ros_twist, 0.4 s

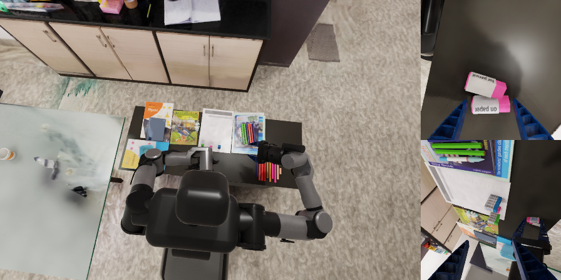R 353 -250 221, 31 59 -75, -93 0 -38, 54. L 270 -23 19, 0 0 -100, 92 40 0, 54. Camera 63 -47 1266, 30 2 -95, 10 -100 1

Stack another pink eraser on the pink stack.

right_twist: {linear: {x: 0.001, y: 0.039, z: -0.005}, angular: {x: 0.10, y: 0.20, z: -0.11}}
right_gripper: {position: 0.030}
left_twist: {linear: {x: -0.001, y: 0.000, z: 0.000}, angular: {x: 0.00, y: 0.00, z: 0.00}}
left_gripper: {position: 0.034}
